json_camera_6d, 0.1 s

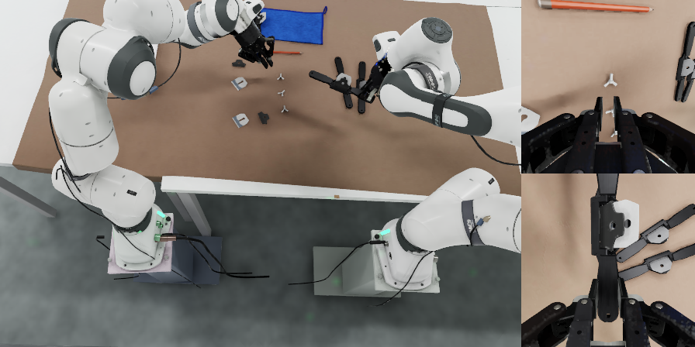R 306 -240 1139, -20 19 96, 44 -86 26, 24. L 24 -365 1272, 50 48 72, 86 -17 -48, 16. Camera 1114, 1 -37 -93
{"right": {"position": [0.306, -0.240, 1.139], "rotation": [-0.875, -0.476, -0.085, 0.442, -0.859, 0.258], "gripper": 0.024}, "left": {"position": [0.024, -0.365, 1.272], "rotation": [0.111, -0.859, 0.499, 0.860, -0.169, -0.482], "gripper": 0.016}}

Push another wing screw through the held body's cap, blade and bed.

{"right": {"position": [0.306, -0.240, 1.139], "rotation": [-0.875, -0.476, -0.085, 0.442, -0.859, 0.258], "gripper": 0.000}, "left": {"position": [0.026, -0.373, 1.280], "rotation": [0.118, -0.849, 0.515, 0.830, -0.200, -0.520], "gripper": 0.016}}
